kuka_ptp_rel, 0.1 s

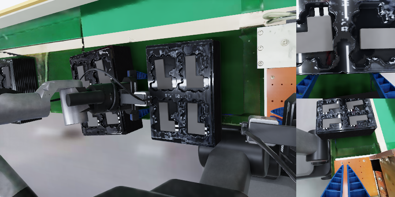R joints 6 -70 2 -147 97 -69 53, 194 -145 220, 5 56 -83, 100 -9 0, 7. L joints 83 155 26 -113 64 -8 103, 221 256 53, -1 -37 -93, -100 0 1, 101. Camera 304 -195 781, -12 53 -84, -6 -85 -53

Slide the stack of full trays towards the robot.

R: PTP_REL {A1 -2.51, A2 -0.11, A3 2.87, A4 0.16, A5 0.94, A6 0.11, A7 1.23}
R: GRIP(5.7)
L: PTP_REL {A1 0.29, A2 -0.57, A3 0.94, A4 -0.48, A5 0.29, A6 1.13, A7 0.58}
